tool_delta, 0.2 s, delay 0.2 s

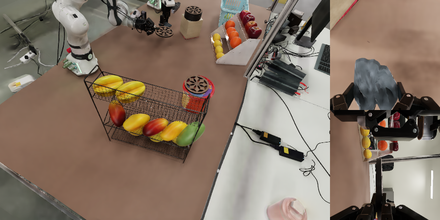R -10 725 1236, 91 -1 -41, -1 -100 0, 10. L 47 773 1397, -1 100 0, -41 -1 -91, 75. Camera 871, 5 81 58, 100 -6 0

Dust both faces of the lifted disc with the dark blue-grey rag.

R499496499500500500490 L490493563501501500460
